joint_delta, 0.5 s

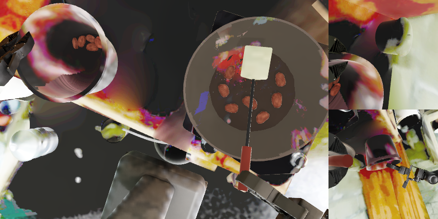R joints -23 -85 35 -95 5 -65 4, 371 -222 258, 25 96 -15, 31 7 95, 17. L joints 49 79 51 -123 102 31 26, 500 396 193, 81 -9 -58, -4 -99 10, 10. Camera 495 -97 801, -8 14 -99, 32 -93 -16

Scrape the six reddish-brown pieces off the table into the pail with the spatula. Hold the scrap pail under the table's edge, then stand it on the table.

R515544502540568486461483 L519543440528483415495490
